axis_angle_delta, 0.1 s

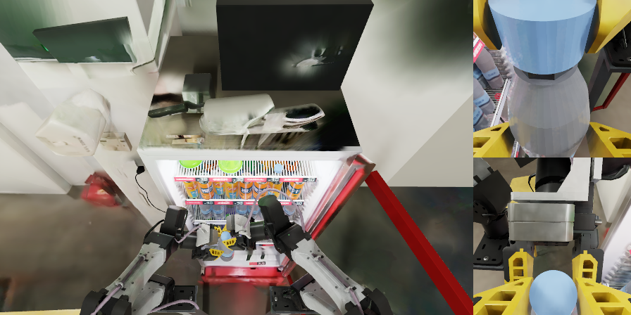R 155 21 646, -3 92 -39, 100 4 3, 29. L 154 44 575, 3 -91 -42, -100 -4 1, 51. Camera -99 -22 1448, 57 1 -82, 1 -100 -1

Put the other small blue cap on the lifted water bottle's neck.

right position: 0.0 0.0 0.1; rotation: 0.73 0.67 0.15 0.2; gripper: 5.8
left position: -0.1 -0.1 0.1; rotation: -0.71 -0.39 -0.59 0.5; gripper: 1.1
